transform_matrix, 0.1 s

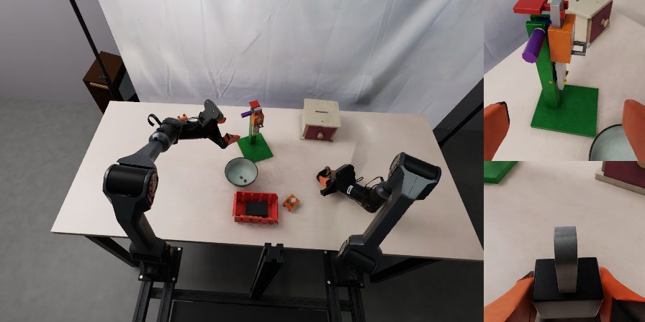R 347 -287 23, 71 50 -50, 57 -82 -1, 44. L 412 94 215, 47 -73 -50, -84 -54 1, 90. Camera -193 48 943, 54 0 -84, 2 -100 2
right matrix: 0.414 0.571 0.709 0.347 0.279 -0.821 0.499 -0.287 0.867 -0.009 -0.499 0.023; gripper: 0.044
left matrix: 0.276 -0.840 0.468 0.412 -0.418 -0.543 -0.728 0.094 0.866 0.005 -0.501 0.215; gripper: 0.090

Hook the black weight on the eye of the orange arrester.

right matrix: 0.418 0.568 0.709 0.349 0.284 -0.823 0.493 -0.287 0.863 -0.004 -0.505 0.050; gripper: 0.000
left matrix: 0.276 -0.840 0.468 0.412 -0.419 -0.543 -0.728 0.094 0.865 0.005 -0.501 0.215
